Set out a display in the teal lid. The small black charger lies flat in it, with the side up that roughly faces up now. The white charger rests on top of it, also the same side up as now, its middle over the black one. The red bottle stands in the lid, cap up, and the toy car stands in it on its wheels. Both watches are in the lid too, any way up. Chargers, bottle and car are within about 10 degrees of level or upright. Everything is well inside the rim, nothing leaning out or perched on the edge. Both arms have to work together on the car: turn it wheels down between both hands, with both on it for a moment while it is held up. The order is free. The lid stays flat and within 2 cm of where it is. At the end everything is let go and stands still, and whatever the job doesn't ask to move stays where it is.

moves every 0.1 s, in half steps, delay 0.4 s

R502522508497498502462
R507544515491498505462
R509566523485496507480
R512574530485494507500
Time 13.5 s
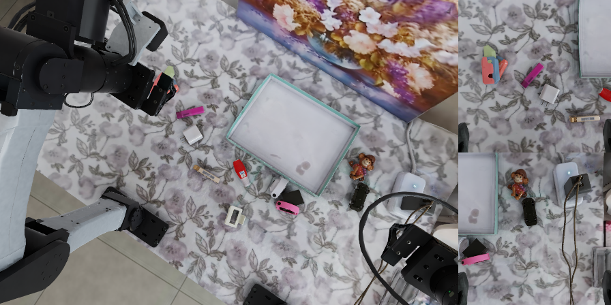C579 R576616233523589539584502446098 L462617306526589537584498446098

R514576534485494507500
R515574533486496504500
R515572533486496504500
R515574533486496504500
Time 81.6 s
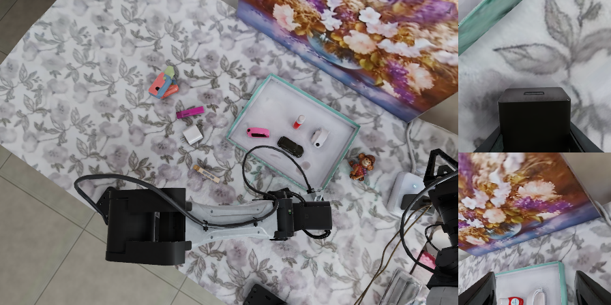C579 R599631270513542590565565461058 L534690247524597508532500405041

L500448500
L502422508
L504404514
L500406538500502493490
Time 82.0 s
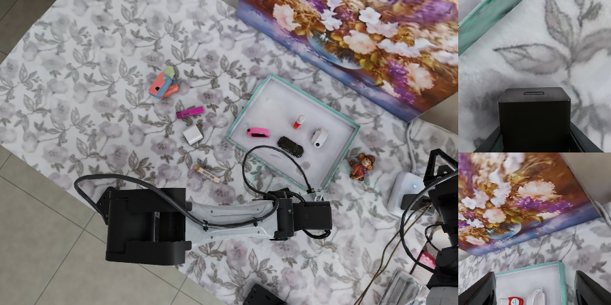C579 R599631270513542590565565461058 L534690247524597508532500405040

L494416555500504493490
L490440569500506496490
L493456572498510497490
L496460570498512497490
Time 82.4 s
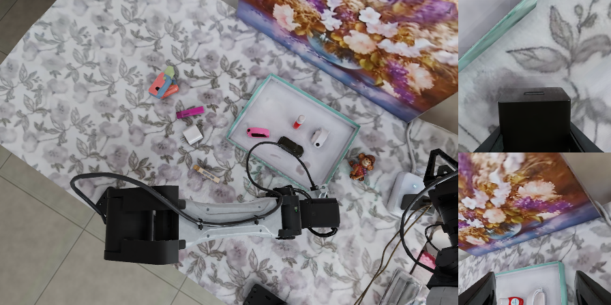C579 R599631270513542590565565461058 L535681250523597508533501406040

L499462568499514494490
L502464569499516494490
L501472567499516494490
L502474569497516495490
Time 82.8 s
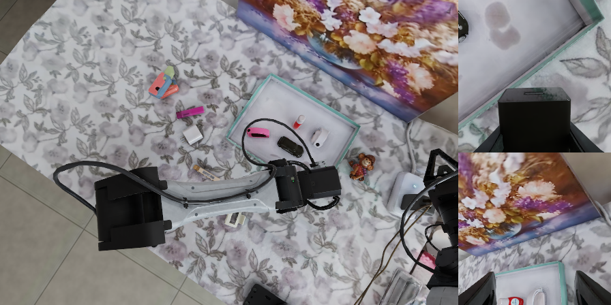C579 R599631270513542590565565461058 L533676264522597510534502406040

L502482569496516498490
L501486567496516498490
L500486566496516498490
L500484566496516498490
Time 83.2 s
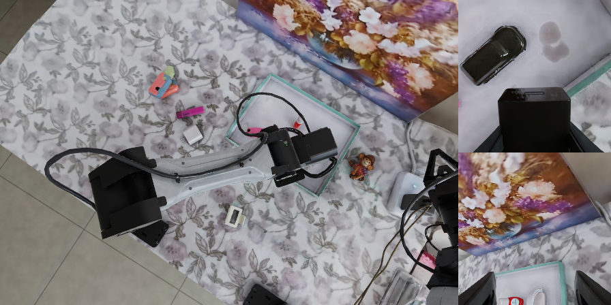C579 R599631270513542590565565461058 L532672278524597510532502405040

L503480566496514498490
L503482566496514498490
L502482564496514498490
L501484563496514498490
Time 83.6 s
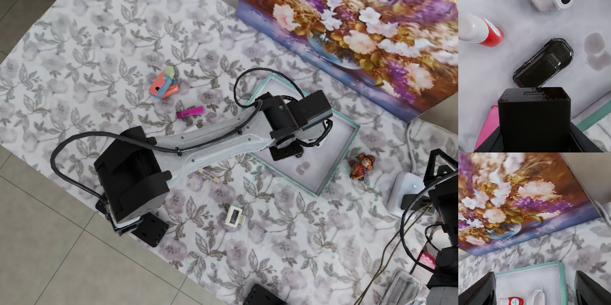C579 R599631270513542590565565461058 L531671291524597509530502405040

L501484563496514498490
L501494563496514498490
L500502561496514498490
L502530541495514499490
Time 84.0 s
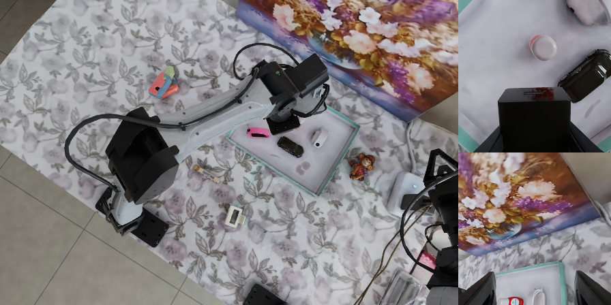C579 R599631270513542590565565461058 L530669307524597509527502404040

L504552521493512497490
L508544502493510497490
L515544493496510493490
L516544492498508492490
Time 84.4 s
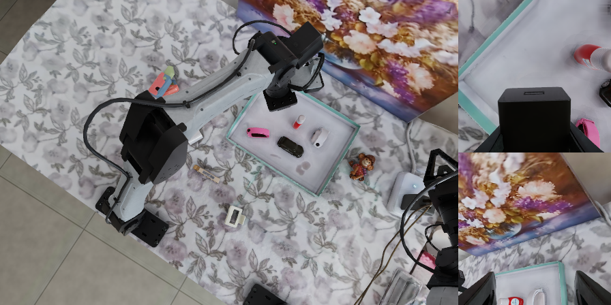C579 R599631270513542590565565461058 L529669318524597509525503403040

L515548491498506492490
L515538493498504492490
L517532494498504492490
L517528494498504492490
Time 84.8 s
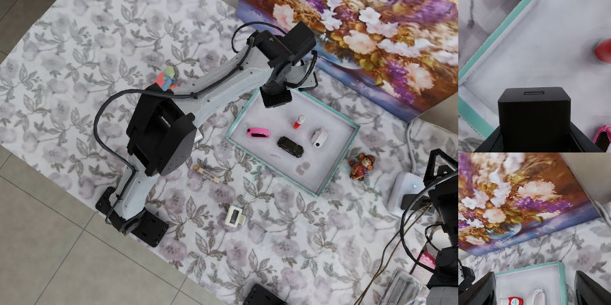C579 R599631270513542590565565461058 L528677321522597507522502402040

L515528493498504492490
L513528490497504495490
L513524490497504495490
L511522491497504495490
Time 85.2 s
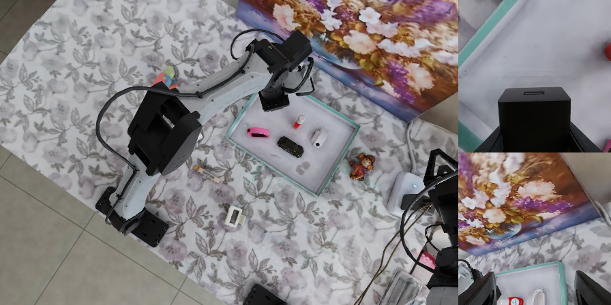C579 R599631270513542590565565461058 L529682321523597507522502402040

L510524489497504495490
L510522489497504495490
L510518489497504495490
L510512489495504496490
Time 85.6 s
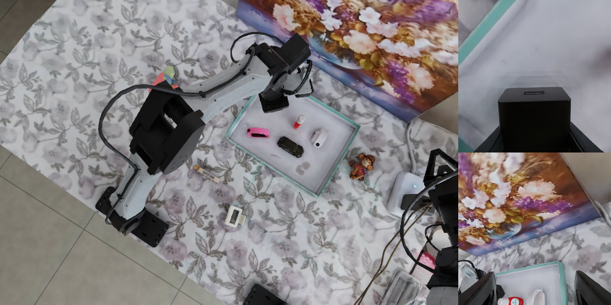C579 R599631270513542590565565461058 L529685321523597507521502402040

L510510489495504496490
L510508489495502496490
L510506489497502495490
L510502489497502495490
